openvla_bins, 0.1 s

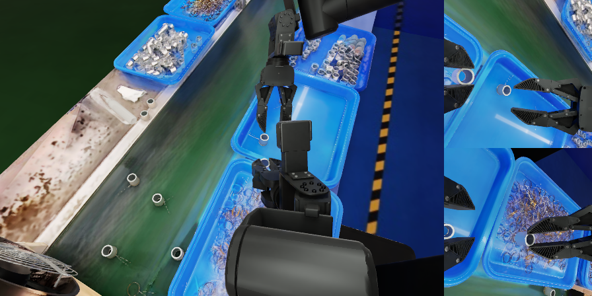R 127 -51 617, -2 97 24, -100 -3 3, 39. L 100 39 540, -6 -24 97, 100 -8 5, 24. Camera 596, 0 -52 -85

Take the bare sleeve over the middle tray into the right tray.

126 132 124 127 127 126 93 128 128 128 128 128 128 32
